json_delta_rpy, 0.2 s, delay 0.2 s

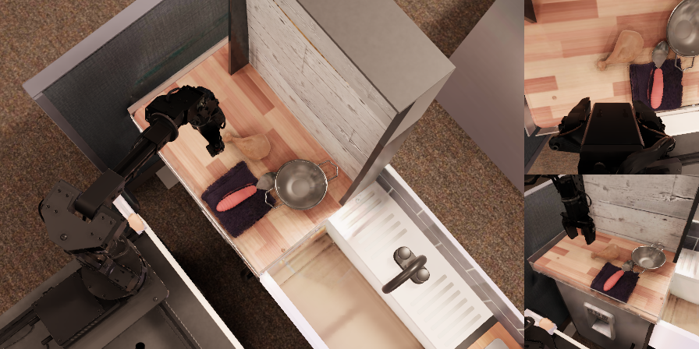R 265 85 113, 2 -10 -99, -9 -99 10, 51. Camera 128 -249 1255, 14 19 -97, 79 -61 0

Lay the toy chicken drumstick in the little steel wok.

{"arm": {"position": {"x": 9.4, "y": 1.2, "z": -7.4}, "rotation": {"roll": 0.5, "pitch": -0.7, "yaw": -10.2}}}
